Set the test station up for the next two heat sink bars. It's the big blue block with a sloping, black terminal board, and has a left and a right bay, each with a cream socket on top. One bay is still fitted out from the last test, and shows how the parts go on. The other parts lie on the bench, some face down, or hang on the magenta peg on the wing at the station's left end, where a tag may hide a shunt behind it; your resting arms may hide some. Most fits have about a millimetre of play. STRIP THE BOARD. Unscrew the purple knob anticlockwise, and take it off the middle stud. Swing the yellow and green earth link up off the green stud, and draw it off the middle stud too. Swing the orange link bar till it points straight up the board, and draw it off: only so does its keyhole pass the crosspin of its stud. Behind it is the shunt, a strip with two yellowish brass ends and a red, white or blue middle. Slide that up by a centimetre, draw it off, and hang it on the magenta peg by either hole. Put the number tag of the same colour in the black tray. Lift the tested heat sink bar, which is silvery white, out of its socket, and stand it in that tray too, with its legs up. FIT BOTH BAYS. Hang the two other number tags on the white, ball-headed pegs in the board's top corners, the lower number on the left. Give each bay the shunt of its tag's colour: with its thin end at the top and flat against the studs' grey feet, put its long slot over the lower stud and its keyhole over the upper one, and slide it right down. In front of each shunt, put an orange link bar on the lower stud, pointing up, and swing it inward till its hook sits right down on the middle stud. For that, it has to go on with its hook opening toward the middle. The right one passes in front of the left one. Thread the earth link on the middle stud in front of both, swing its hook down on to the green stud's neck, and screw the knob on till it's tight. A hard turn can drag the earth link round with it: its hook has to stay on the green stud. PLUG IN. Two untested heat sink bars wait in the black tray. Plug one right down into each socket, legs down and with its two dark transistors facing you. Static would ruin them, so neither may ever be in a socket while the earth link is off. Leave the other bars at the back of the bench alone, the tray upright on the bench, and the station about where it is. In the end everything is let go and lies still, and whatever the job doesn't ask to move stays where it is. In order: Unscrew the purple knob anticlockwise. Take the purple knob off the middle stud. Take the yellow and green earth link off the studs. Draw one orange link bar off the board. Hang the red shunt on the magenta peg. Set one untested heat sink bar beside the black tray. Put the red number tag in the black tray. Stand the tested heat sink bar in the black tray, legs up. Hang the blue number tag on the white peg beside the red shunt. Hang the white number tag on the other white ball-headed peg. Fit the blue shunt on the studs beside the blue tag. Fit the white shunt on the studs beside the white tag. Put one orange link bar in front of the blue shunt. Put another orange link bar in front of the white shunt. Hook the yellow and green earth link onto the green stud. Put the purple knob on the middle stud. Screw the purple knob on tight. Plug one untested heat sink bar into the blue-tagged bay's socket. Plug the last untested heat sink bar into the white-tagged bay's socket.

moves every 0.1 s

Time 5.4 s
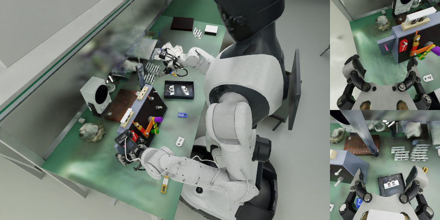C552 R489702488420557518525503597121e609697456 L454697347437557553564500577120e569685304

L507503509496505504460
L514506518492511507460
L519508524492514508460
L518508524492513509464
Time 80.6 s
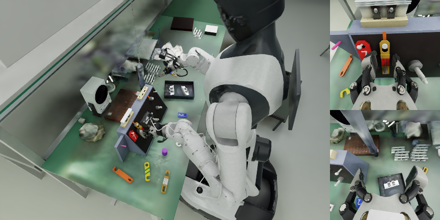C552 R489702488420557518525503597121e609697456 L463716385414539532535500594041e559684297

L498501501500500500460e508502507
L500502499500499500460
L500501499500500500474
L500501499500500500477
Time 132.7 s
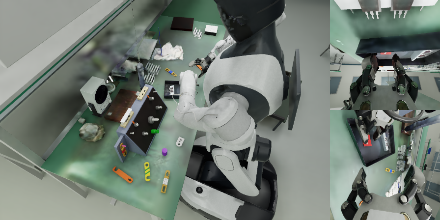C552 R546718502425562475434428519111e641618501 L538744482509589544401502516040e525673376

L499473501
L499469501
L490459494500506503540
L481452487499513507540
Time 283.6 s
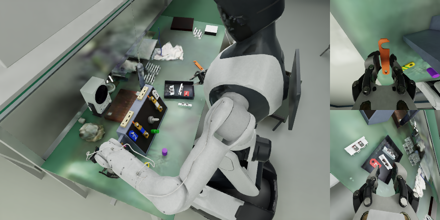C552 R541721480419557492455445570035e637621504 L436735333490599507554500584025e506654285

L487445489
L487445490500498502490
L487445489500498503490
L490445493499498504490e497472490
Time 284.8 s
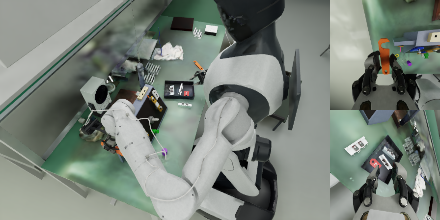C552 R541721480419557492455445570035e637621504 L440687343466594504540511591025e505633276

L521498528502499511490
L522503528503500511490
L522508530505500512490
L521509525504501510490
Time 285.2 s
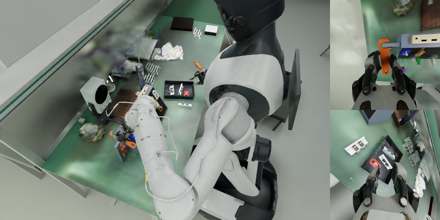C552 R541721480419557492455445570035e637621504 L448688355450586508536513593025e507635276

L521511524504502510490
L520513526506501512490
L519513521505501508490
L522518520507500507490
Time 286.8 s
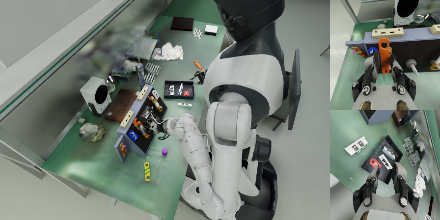C552 R541721480419557492455445570035e637621504 L466703381415543532536503593025e547678287

L504508503503500502490
L503507502502500502490
L503505503501500502490e525505510
L504505503502500502490e529505512
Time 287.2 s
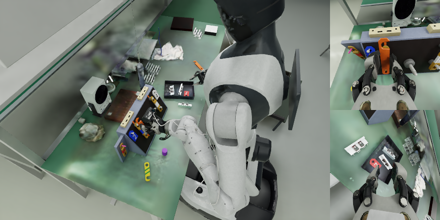C552 R541721480419557492455445570035e637621504 L467705383414538533537502593025e556680290

L504506501502499502490
L503506501
L502503501
Le509501504
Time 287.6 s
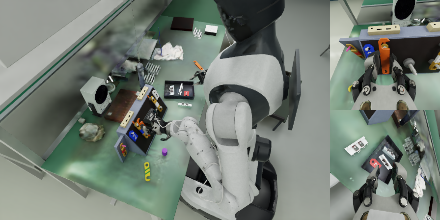C552 R541721480419557492455445570035e637621504 L468706383413537533537502593025e560680292

Le509500503
hold
hold
hold
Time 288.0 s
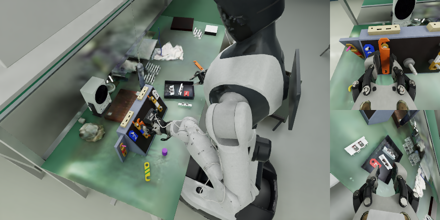C552 R541721480419557492455445570035e637621504 L468706383413537533536502593025e562680292

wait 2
L499501501501500502490
L498502501502500502490
L499504500
L498502500e510502507
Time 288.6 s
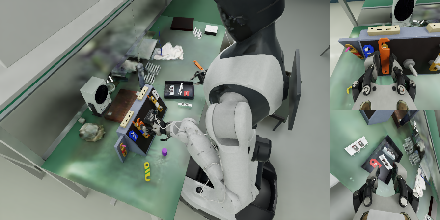C552 R541721480419557492455445570035e637621504 L468707384413534534537501593025e563681293

L497502501e511503508
L497503499
L499502499
hold
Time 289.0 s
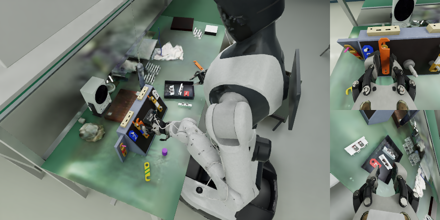C552 R541721480419557492455445570035e637621504 L467707384413535534537501593025e565681295

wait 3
L499503499500500498490
L498504499499500496490
L498502500
L497499502
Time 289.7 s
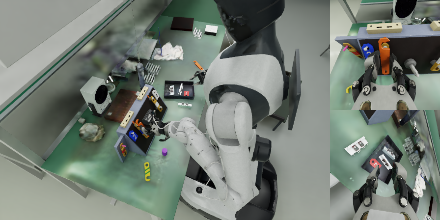C552 R541721480419557492455445570035e637621504 L467709383414538534536500593025e564682295

L498499502
L498500502
L498500501
L497501501
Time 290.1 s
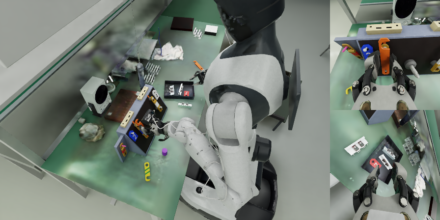C552 R541721480419557492455445570035e637621504 L466709384414538534537500593025e564682296

L497501501e503502505
L497501501e503502505
L498501501
L498500501
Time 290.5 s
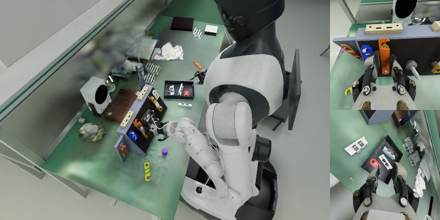C552 R541721480419557492455445570035e637621504 L465709384414538534537500593025e564683297

L498501501
L498501501
L498501501
L497501501
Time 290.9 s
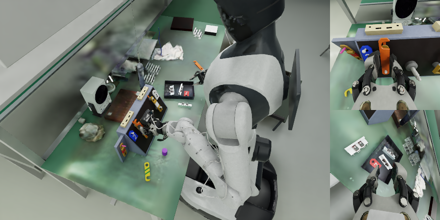C552 R541721480419557492455445570035e637621504 L464710384414538534537500593025e564683297

L497501501
L498501501
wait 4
L500499501499501501490
L501499502498502502490
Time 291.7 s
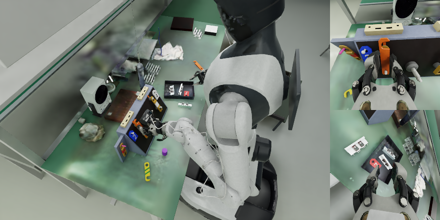C552 R541721480419557492455445570035e637621504 L464710385414538534537501593025e563683298

L502499505494504503490
L503499507491506504490
L503500508489508504490
L504501509487509505490
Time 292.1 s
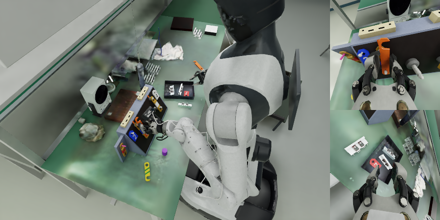C552 R541721480419557492455445570035e637621504 L465710387415538536545516588025e559683296

L504501509487508505490
L505502509487508505490
L505502509486509505490
L505503508486509505490
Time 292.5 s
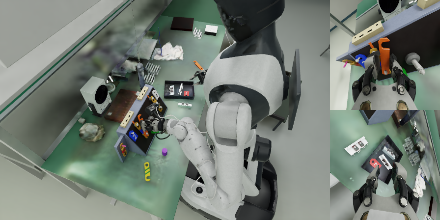C552 R541721480419557492455445570035e637621504 L467712391417539539553536577025e553683295

L505503508487509505490
L506504507487509505490
L506504507487509505490
L506504507487508505490
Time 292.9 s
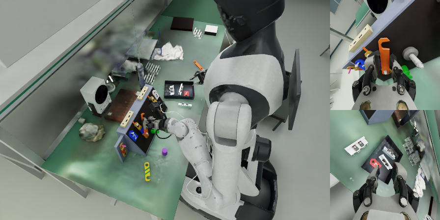C552 R541721480419557492455445570035e637621504 L469713394419541541558554561025e549683294

L506505506487508505490
L506505506487509505490
L506506505486509505490
L506506505486509505490
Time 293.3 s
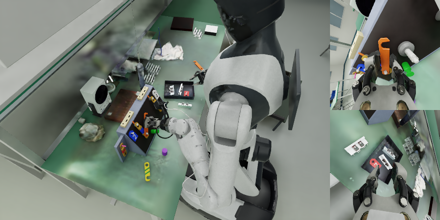C552 R541721480419557492455445570035e637621504 L471716396421544543560568541025e545682293

L506506504487508505490
L506506503487508505490e496499500
L504504502492505503490
L503503501494504503490
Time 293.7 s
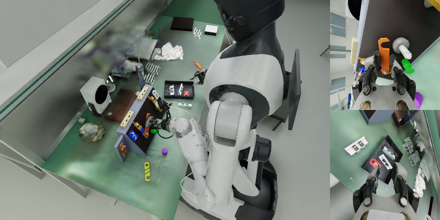C552 R541721480419557492455445570035e637621504 L473718397422546543559577525025e543682293

L504504501492505503490
L504505501491506503490
L504505501492506503490
L504505501492505503490
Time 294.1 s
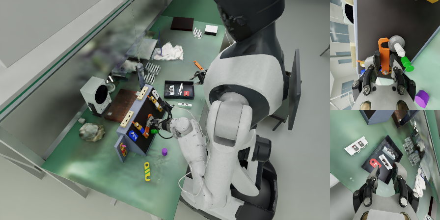C552 R541721480419557492455445570035e637621504 L474720397424547544557582511025e541682293

L504505501491505503490
L503503500494504502490
hold
hold
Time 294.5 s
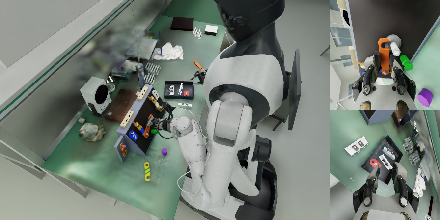C552 R541721480419557492455445570035e637621504 L475721397424549544555583503025e539681293

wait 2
L502501501498502502490
L504502502495504503490
L504503501493505503490
L503504501493505503490
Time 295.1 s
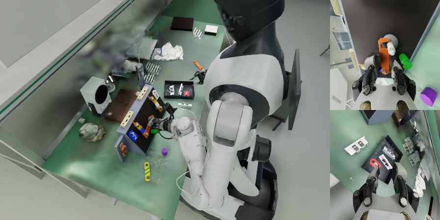C552 R541721480419557492455445570035e637621504 L476722397425549544552585494025e538681293

L503504501494504503490
L502503500494503502490
L502503500495503502490
L502502500496503502490
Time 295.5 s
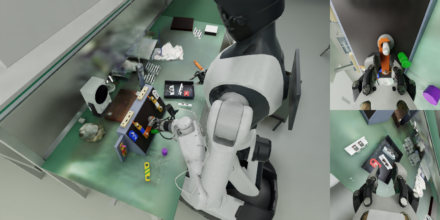C552 R541721480419557492455445570035e637621504 L477724397425550543549586484025e537681293

L502502500496502501490
L501502501497501501490
hold
hold
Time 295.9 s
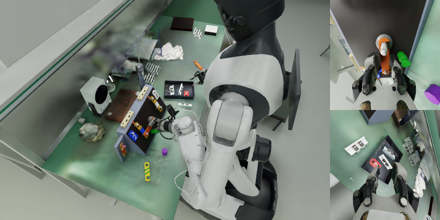C552 R541721480419557492455445570035e637621504 L477724397425551542547586481025e536681293

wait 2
L501500500500500500514
L501500500500500500513
L500500500500500500510
hold
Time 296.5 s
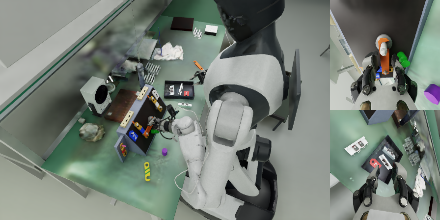C552 R541721480419557492455445570035e637621504 L477724397425551542547586481036e536681293

hold
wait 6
R511492505497501503508 L503498499
R523483510493502506508 L506496498
R530481516493504506505 L508496498
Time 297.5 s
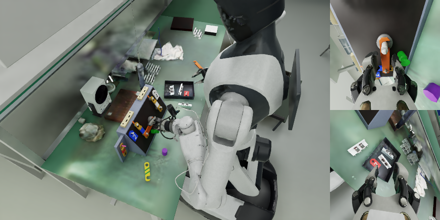C552 R546716482415551490459447574042e640616501 L478723397425550542547586481036e537681293

R521489512496503503500 L506498498
R520490511495503502500 L508497497
R524484512492503504500 L510495496
R529482517492504504500 L512495496
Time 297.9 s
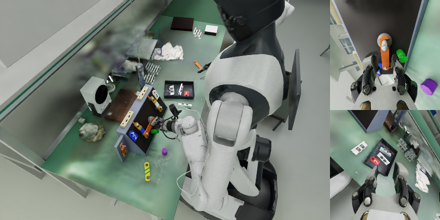C552 R555709487411544488465452581042e645609495 L481722396425550542547586481036e538680291

R520489512495503502500 L508497497
R520490512494503501500 L504499499
R524485514491504502500
R528484520491505501500
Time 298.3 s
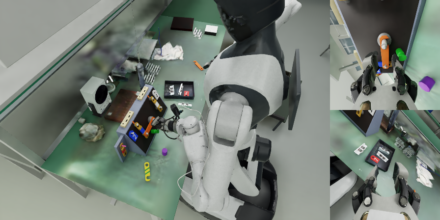C552 R564703492409540487471461587042e647603490 L483721395425550542547586481036e538680291

R519490513494503500500e500488494
R518490515494504499500e498488495
R523487517490505499500
R526486521490506499500
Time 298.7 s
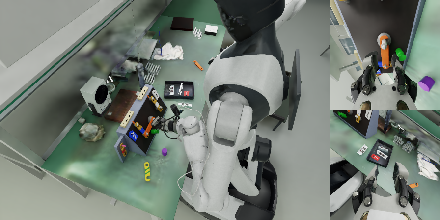C552 R573698498409539488476473593042e648598487 L483721395425551542547586481036e538680291

R525488523489507497500
R524489525488508495500
R518492519492505496500
R516494520491506495500
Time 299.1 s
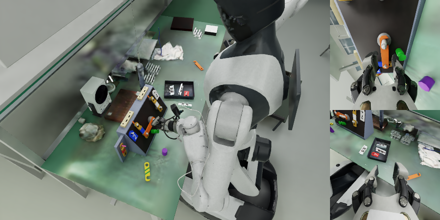C552 R580695505410542490483488598042e647594485 L483721395425551542547586481036e538680291

R518494525487509493500
R518496528488510491500
R516500527489510490500
R512502526489511490500
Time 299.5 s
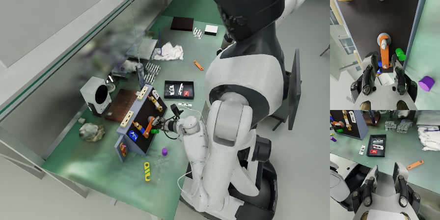C552 R587693517414551495500510599042e644589485 L483721395425551542547586481036e538679291

R510504526490511489500
R507507525490511489500
R505509525490511488500
R502512524491511488500
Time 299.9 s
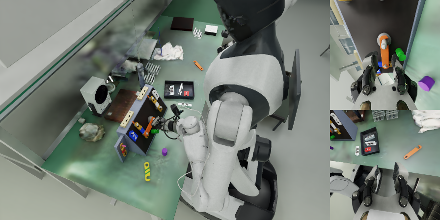C552 R590696528423564501520524595042e637586488 L483721395425551542547586481036e538679291

R499514523492511488500
R497516522492511488500e471497518
R496517522492511487500e470499518
R495521522492511487500
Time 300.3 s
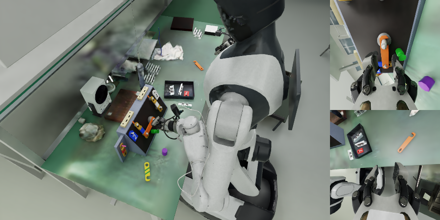C552 R589703538436577505542529586042e627585495 L483721395425551542547586481036e538679291

R492522523493511487500
R490524523494511487500
R488525522495511487500
R491516513497507492500
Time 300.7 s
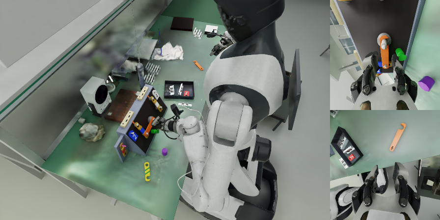C552 R585712547452587508560526575042e619589501 L483721395425551542547586481036e538679291

R490515512497506494500
R489522518497510490500
R488519515498507492500
R486518514498506493500
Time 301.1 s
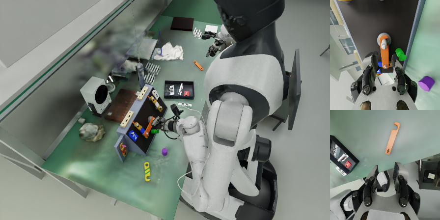C552 R582720553464593510571521567042e617595505 L483721395425551542547586481036e538679291

R486523518498509491500
R484522516498508493500
R483522515498508493500e505535511
R483525517498509492500e507544511
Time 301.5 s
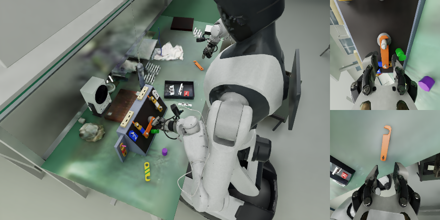C552 R577729560478597511582512557042e617607510 L483721395425551542547586481036e538679291

R479524516498508494500
R487515511499505496500
R489512508499504498500
R491512507500503497500
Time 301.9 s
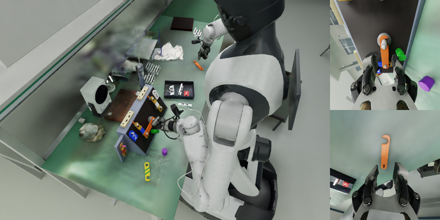C552 R571735565486598511586506551042e618622512 L483721395425551542547586481036e538679291

R494509505499504499500
R496509505499503498500e479498506
R497511505500502496500
R498511504500501495500
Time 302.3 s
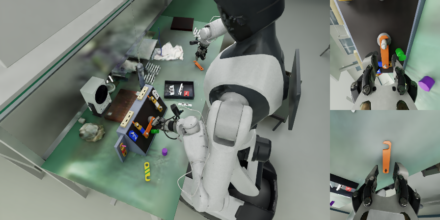C552 R568739567489599511588505547042e612625514 L483721395425551542547586481036e538679291

R499509503500502496500
R498506504
R499505503500501498500
R498505504
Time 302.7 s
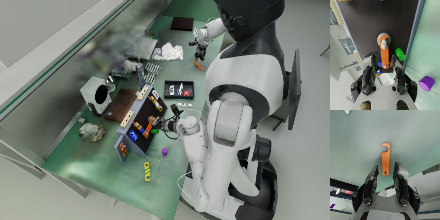C552 R568741568492599511589502545042e606625515 L483721395425551542547586481036e538679291

R497505503500501499500
R498505503500501498500
R498503502
hold
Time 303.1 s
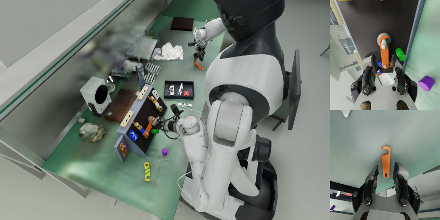C552 R567743569494599511590501544042e602626515 L483721395425551542547586481036e538679291

hold
hold
hold
R500503500
R500506500
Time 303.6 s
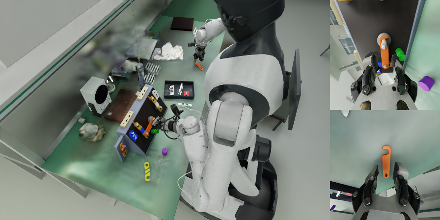C552 R567743569494599510590501544042e601626515 L483721395425551542547586481036e538679291

R500508500
R500506501
R500506501
R500507501
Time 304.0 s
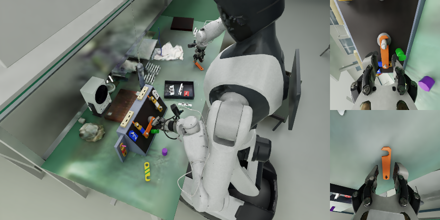C552 R567746569494599510590501544042e599628515 L483721395425551542547586481036e538679291

R500508500
R500506500
R500504501
R500503501e490500500
